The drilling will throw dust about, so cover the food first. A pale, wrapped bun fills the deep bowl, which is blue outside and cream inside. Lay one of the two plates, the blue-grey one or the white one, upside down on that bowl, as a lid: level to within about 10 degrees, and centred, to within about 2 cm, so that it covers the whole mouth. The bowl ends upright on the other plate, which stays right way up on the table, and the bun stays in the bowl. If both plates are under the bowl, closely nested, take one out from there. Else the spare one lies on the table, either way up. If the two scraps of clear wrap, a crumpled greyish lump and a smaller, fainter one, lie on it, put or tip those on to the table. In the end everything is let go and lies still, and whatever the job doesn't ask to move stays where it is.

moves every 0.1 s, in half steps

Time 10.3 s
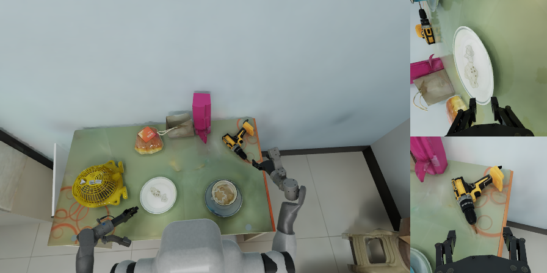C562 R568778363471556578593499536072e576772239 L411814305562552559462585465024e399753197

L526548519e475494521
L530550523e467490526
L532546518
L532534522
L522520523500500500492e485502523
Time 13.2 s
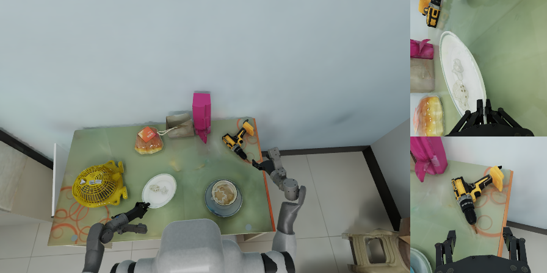C562 R568778363471556578593499536072e576772239 L427813312562553558502573432003e390745199

L535464490457472469497
L533458494459472467497
L531452495459472467497
L528450497459472467497
L528446499459474467497
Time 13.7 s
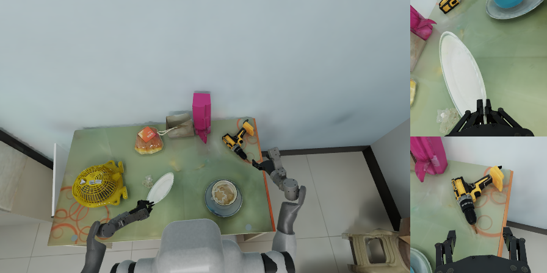C562 R568778363471556578593499536072e576772239 L434803311563555555539540417003e388740197

L528444501460474465497
L528442503462474463497
L527440507464474464497
L527438507464476460497
L529436509466478458497
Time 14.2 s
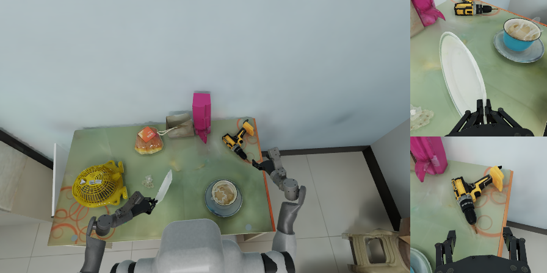C562 R568778363471556578593499536072e576772239 L441787312569551551566485426003e390744199

L529440511467482456497
L531442512469486452497
L531444512469488450497
L533446512470490448497
L537450512470492448497
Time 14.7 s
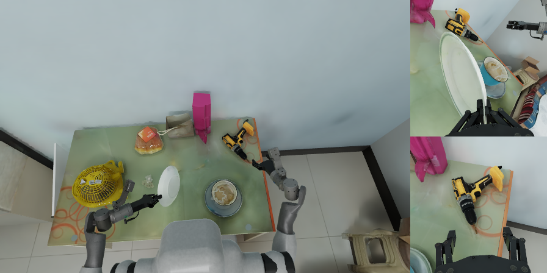C562 R568778363471556578593499536072e576772239 L449773314581533548557437447003e394753204

L541456513470494446497
L551466512470498444497
L557474510472502443497e527534525
L569490510472506443497e517524526
L576510509470508446497
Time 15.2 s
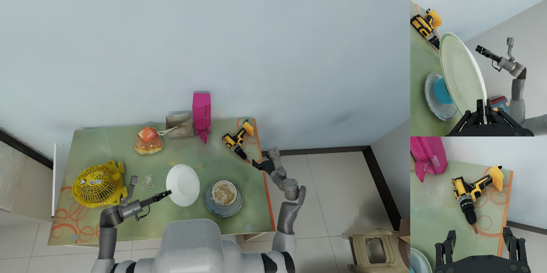C562 R568778363471556578593499536072e576772239 L463767317590503543518407469003e403764211

L590524508472512445497
L598528509476514445497e527530543
L600534505479512453497e519522542
L601540499482510464497
L603542498489508477497
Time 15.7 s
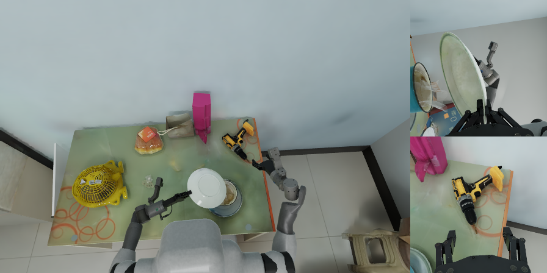C562 R568778363471556578593499536072e576772239 L487777319590477537480403488003e412772220

L601544497494506485497e537522530
L589536496497502490497e527514525
L580534491
L555520492
L535510494
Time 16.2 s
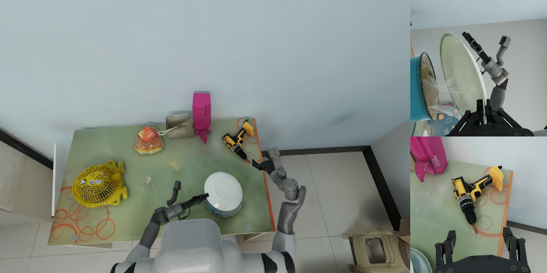C562 R568778363471556578593499536072e576772239 L505786318589474537476403490003e420775225

L516500498
L508494497
L502492498
L502492496
L502492496
L502492496
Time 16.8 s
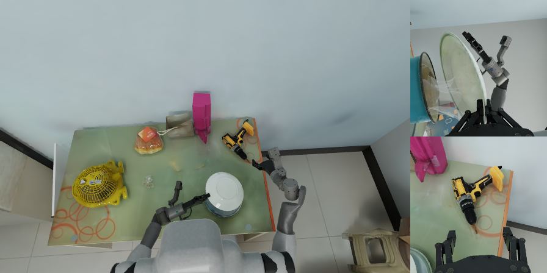C562 R568778363471556578593499536072e576772239 L506786318589474537476404490003e421776225

L502494498
hold
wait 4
L504516504497500506497
L505532509495500509497
L503542506497500508497
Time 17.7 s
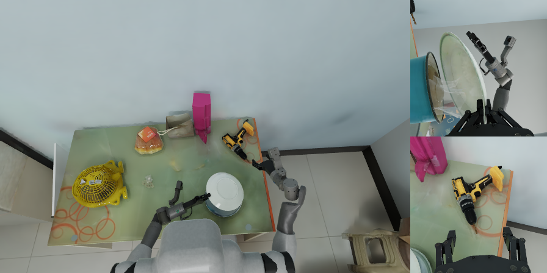C562 R568778363471556578593499536072e576772239 L507790319590477537478403491003e421776226

L502542502
L500534502
L500528502
L500516500
L500508500
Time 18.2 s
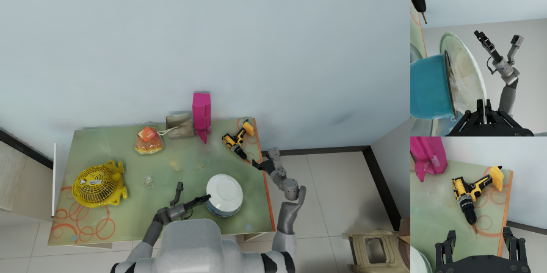C562 R568778363471556578593499536072e576772239 L507796319590477537479403492003e421776228

hold
hold
L500512500500500500508
L500520500
L500530500497500508500
L498540500494500513500
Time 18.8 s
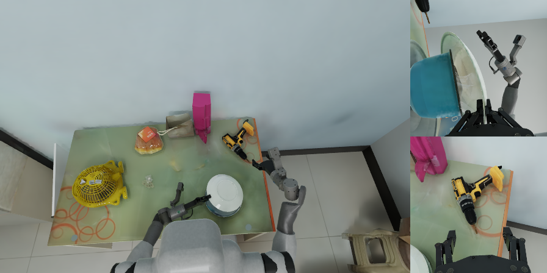C562 R568778363471556578593499536072e576772239 L507798319590478537479403492003e422776229

L494546497494500515500
L490550497492500517500
L488550497492500517508
L487548494494500517500
L485544492494500515508
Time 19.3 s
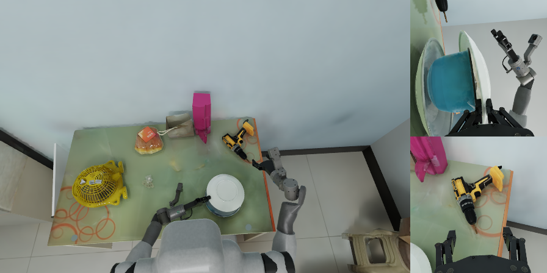C562 R568778363471556578593499536072e576772239 L507805319592489537490401495007e421776229

L483538492495500511500
L483532492495500509500
L483528492495500509500
L487524492497500508500
L491520495497500506508
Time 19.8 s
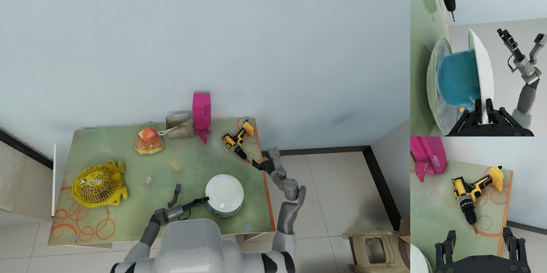C562 R568778363471556578593499536072e576772239 L505807319592492538493400497008e419776228

L492520495
L494518495
L494518495
L494518495
L494514497
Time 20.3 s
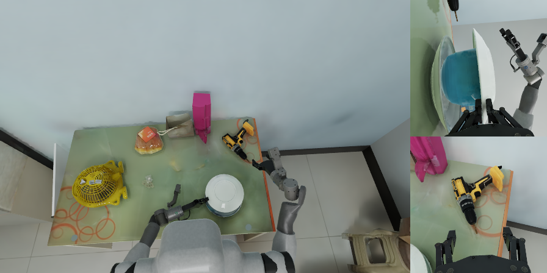C562 R568778363471556578593499536072e576772239 L504809318592494538494400498007e419776228

L496508498
L498504500
hold
hold
hold
L500500500500500500514
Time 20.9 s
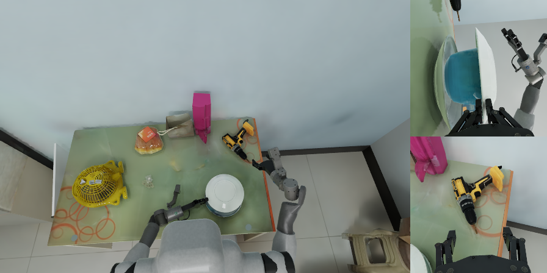C562 R568778363471556578593499536072e576772239 L504810318592495538495400498007e419776228

L500500500500500500514
L498498500500500502523
L498498500498500504515
L492496497500500502513
L487498494500500502506
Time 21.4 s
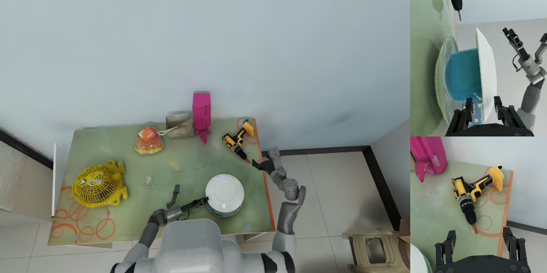C562 R568778363471556578593499536072e576772239 L503810318593497537497400499035e418775227

L465500486
L448496478
L442488475
L444480478
L446460478497500506500
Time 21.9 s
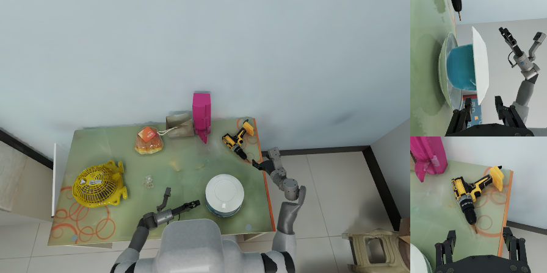C562 R568778363471556578593499536072e576772239 L490807313593498538498400500037e410771221

L448444478497500512500
L462448482499500510500
L475462487499500506500
L489482491
L496494496e482488498
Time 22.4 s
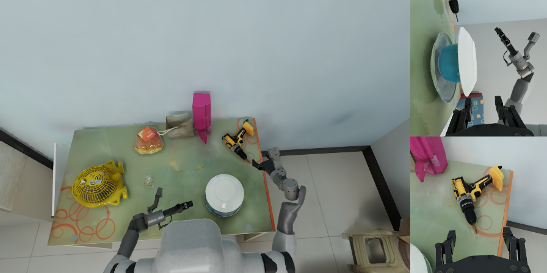C562 R568778363471556578593499536072e576772239 L483798310592503538503400501037e405766214

Le486492502
hold
hold
hold
hold
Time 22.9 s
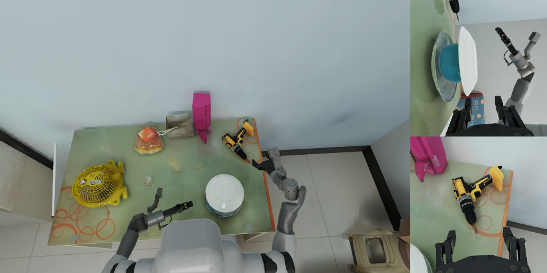C562 R568778363471556578593499536072e576772239 L483798310592504538504400501037e403765214

hold
hold
hold
hold
hold
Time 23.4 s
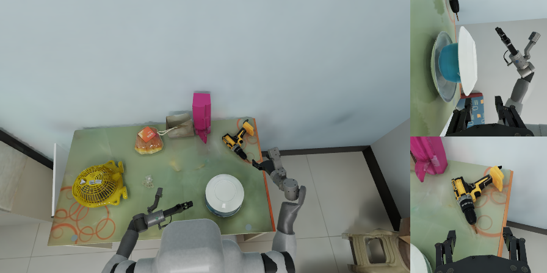C562 R568778363471556578593499536072e576772239 L483798309593504538504400501037e403765214

hold
hold
hold
hold
hold
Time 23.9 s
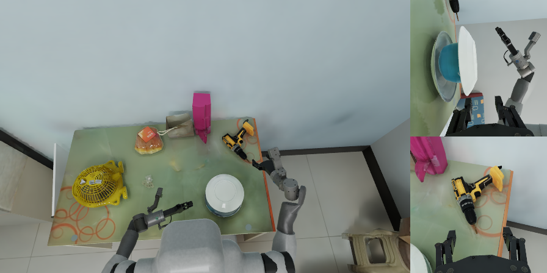C562 R568778363471556578593499536072e576772239 L483798309593504538504400501037e403765214

hold
hold
hold
hold
hold
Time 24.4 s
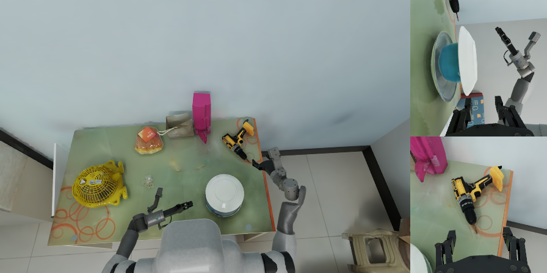C562 R568778363471556578593499536072e576772239 L483798309593504538504400501037e403765214

done
